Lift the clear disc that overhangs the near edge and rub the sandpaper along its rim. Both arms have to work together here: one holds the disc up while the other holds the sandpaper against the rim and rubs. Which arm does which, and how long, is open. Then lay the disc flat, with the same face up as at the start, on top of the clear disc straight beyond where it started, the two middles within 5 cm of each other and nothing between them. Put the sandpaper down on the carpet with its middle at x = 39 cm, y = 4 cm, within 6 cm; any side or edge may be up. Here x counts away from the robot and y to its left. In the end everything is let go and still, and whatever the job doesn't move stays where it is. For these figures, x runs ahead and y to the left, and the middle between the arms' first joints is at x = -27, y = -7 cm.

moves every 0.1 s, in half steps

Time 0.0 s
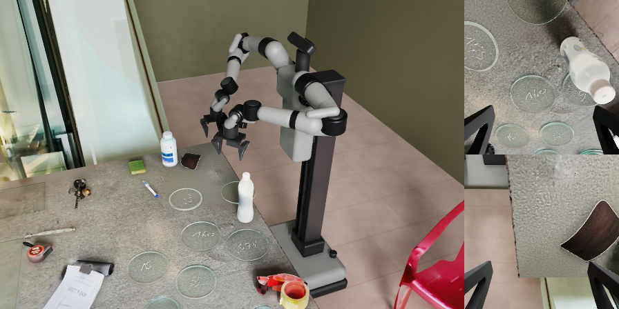C535 R488777692497600500406497465089e520690761 L504747603498600499590501456090e592688571

R496504501498502506500 L506512506502498507500
R489512500497504514500 L512524513503496514500
R487520502496506522494 L527546520505492521491
R487526502496506524494 L532560522508490526491
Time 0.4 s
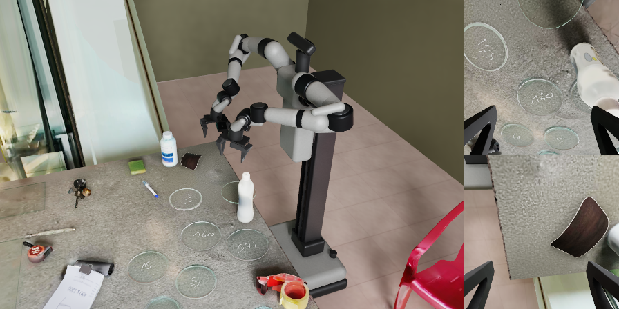C535 R485779691485599498406485468085e520692761 L507753607486599503590514460083e598684572

R495522502496504516500e496500492 L528542512505492517495
R490520503496504518495e495500492 L517528506501492520494
R475516499494506528495 L510530514501492532494
R477510498496506522500 L520532516503494520500
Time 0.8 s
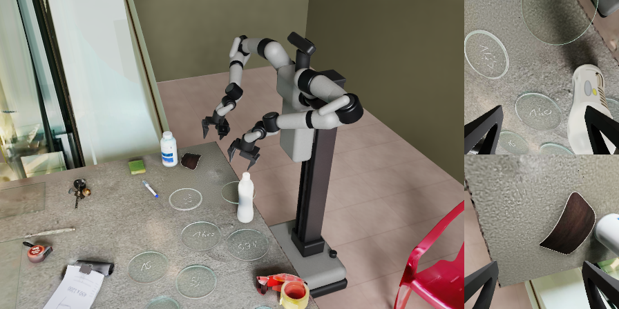C535 R484783692472596496408472472078e520694761 L514764611473596507590528466074e604679576

R491522501496506516494 L509520510502494524494
R481520495495506526494 L511532517503492533493
R488518498498504518500e491516490 L521536518505494517500
R491518497496504518496e491516490 L514530514503492520494
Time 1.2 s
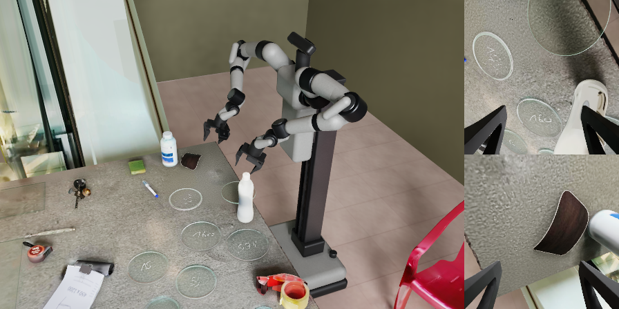C535 R482786691459591494412459476071e519700760 L517770613456590507585544472066e607679578

R477514498494506528500 L515538518504490531494
R487518502497504520500 L523540523507496517500
R492526504496504516500 L518538521504496518500
R480522503495508526500 L520544522504492529500
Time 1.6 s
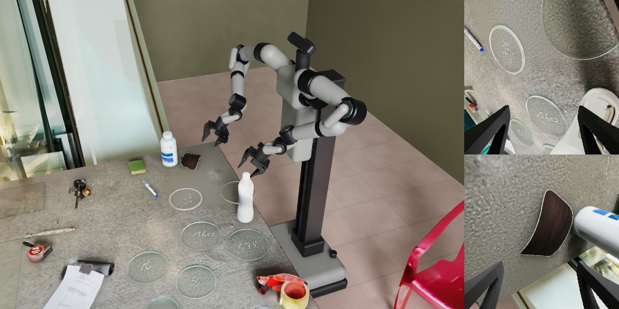C535 R478788690445583492419444481068e518705760 L520777617440580506577560477061e606683577

R486520503498506518500 L529548525509494516500e470528494
R493524502496504518495 L522544521507494517492e461536490
R480520501494506528495 L502530518503494533492
R490522503498506518500 L510532525505498521500
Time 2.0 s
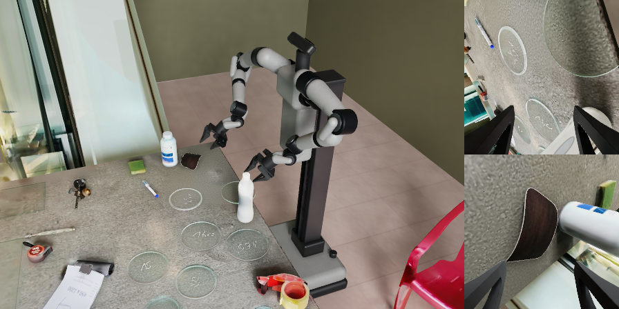C535 R476792690433574492427433486063e519715760 L525786620428569507568572485053e600693575

R495524502498506516500 L533550531508496513500
R479516499494506528500 L523546525505492527500
R489520502498504518500 L522544527507496517500
R502528505498506512500 L521540529507496515494
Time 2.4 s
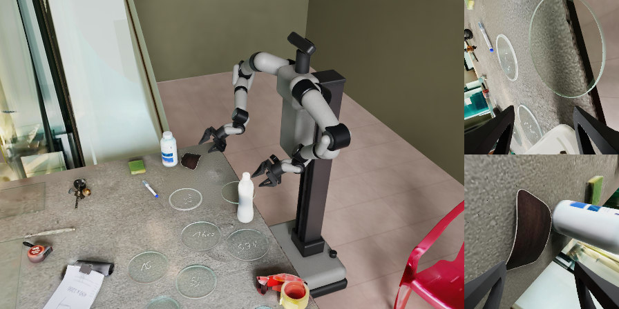C535 R472795690423564492437423491063e523725760 L529794625419559507558581490052e598708574

R490518503497506520500e537568503 L512532519504494523494
R495522502496506518500 L537546526508492518500e584602520
R509524503498504506500 L549544524509494505500e566566518
R499514502499502508495 L538534524506496506500e561556520
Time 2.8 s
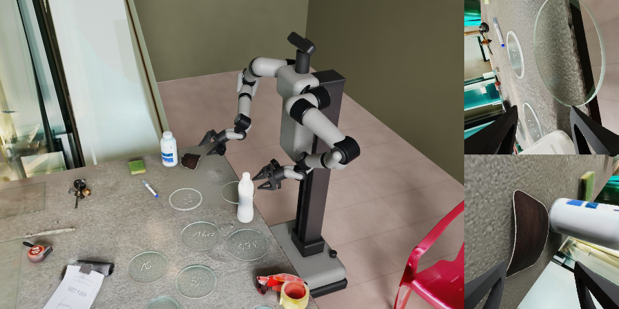C535 R471797690417556493445417494062e528735760 L531799626412548504548588493047e609722577

R489506502500502513495 L530528524506498506500
R495510502498502510500e530538498 L523522523508498507500
R497510501497502509500e530536500 L521518518506498506500
R504516499499502504500 L520516520505500504500
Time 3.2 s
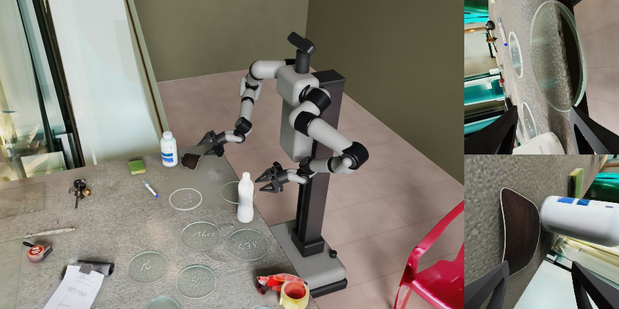C535 R469798690413550494451413496058e532740760 L534804629410543503543590496047e618730581

R503512497499502504500 L517512517505500504500
R496504501500502506500 L507506511504498506500
R496504505500502506500e530528500 L510506514502498505500
R495504502499502508500e534532500 L511510517503500503500
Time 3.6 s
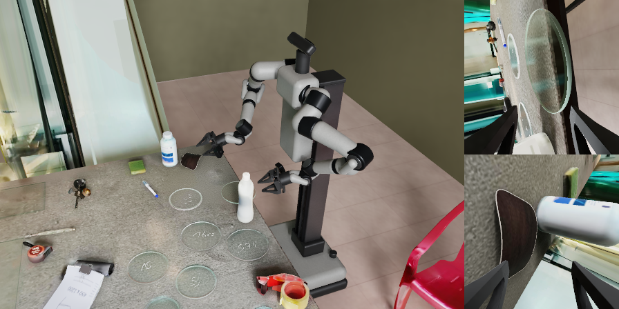C535 R467798690411545495455411497058e535743759 L537806630409541503541591498047e624734584

R506514500 L501504509
R509510499 L501500504
R504504501
R501504503 L497496503
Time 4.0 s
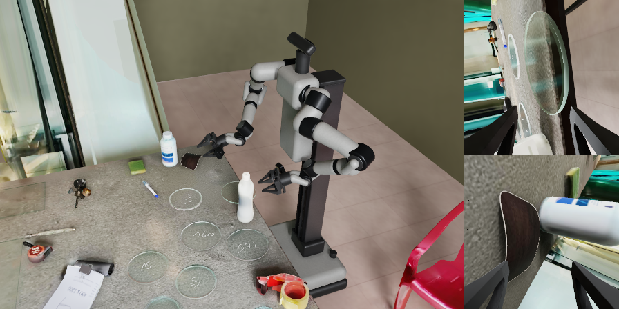C535 R468799690411545494455411498058e537746759 L537806631408540503540592498047e625735586

R502504501 L497496503
L497498501
hold
hold
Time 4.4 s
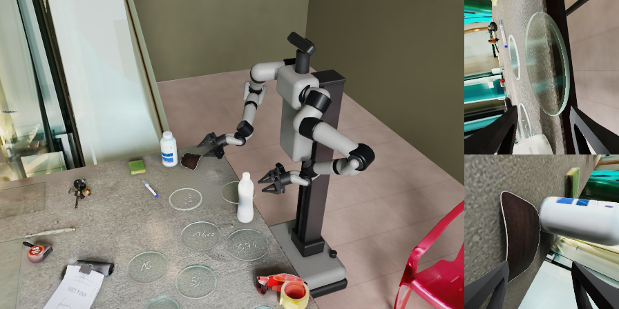C535 R469799690411545494455411498058e537746759 L537806631408540504540592498047e626736586

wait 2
R501526503 L495518502
R502552505 L492536504
R492548505 L485540501
R475526499e522530487 L474528501
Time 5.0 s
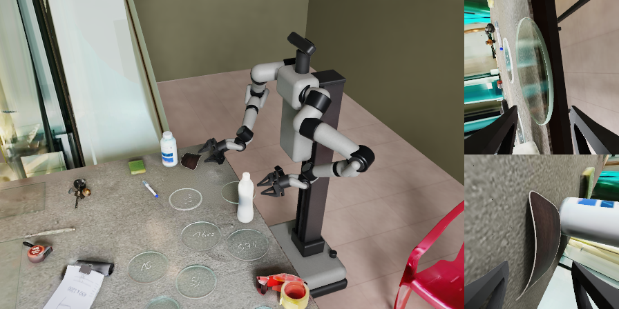C535 R468808690411546494454411497058e539750757 L535812633408539504539592499047e627740590

R456506497e516526486 L463514497
R458504500 L459510496
R460506498 L456504497
R449498499 L456502497e481520506
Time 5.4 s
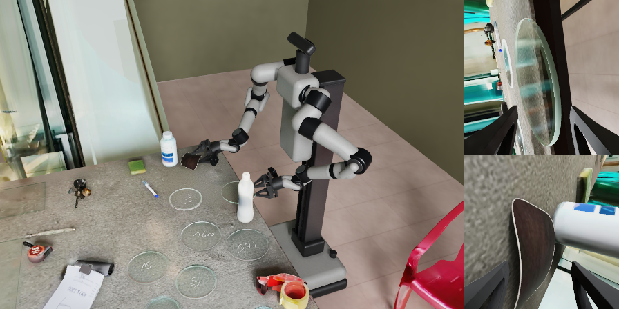C535 R460809690411545494455411497058e540753755 L527813633408539504539592499047e627745593

R460494500500502500481e500512489 L474484497499500502482e482502491
R481494500500502500481e511512493 L490470498500500500482
R496500499499500497472 L497460497500498500477
R498502499499500497483 L501460498501498498486
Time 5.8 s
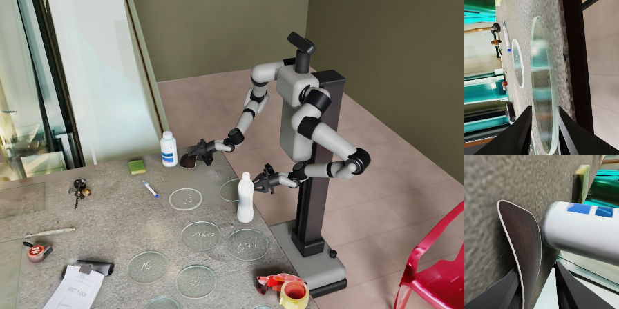C535 R455808690411545495455411497023e540754753 L524807632407537504537593499017e625743591

R496498499498500499472 L501464498499500497479
R496496501498500499482 L503470499499500497486
R495492502500500500495 L503480497
R497492501e510504502 L503486497e483484481
